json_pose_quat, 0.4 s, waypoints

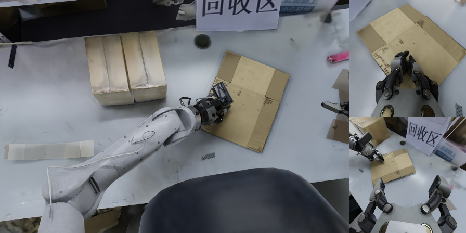R 397 -442 203, 69 58 -43, 64 -77 0, 120. L 421 -170 33, 29 -82 -50, -94 -34 0, 0. Camera 191 34 969, 22 -3 -97, -12 -99 0
{"right": {"position": [0.397, -0.442, 0.203], "rotation": [0.183, -0.794, -0.287, -0.503], "gripper": 0.120}, "left": {"position": [0.421, -0.170, 0.033], "rotation": [0.288, 0.707, -0.498, 0.411], "gripper": 0.000}}

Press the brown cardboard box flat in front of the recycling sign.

{"right": {"rotation": [0.182, -0.795, -0.287, -0.503], "gripper": 0.121}, "left": {"position": [0.422, -0.169, 0.036], "rotation": [0.285, 0.709, -0.498, 0.409]}}
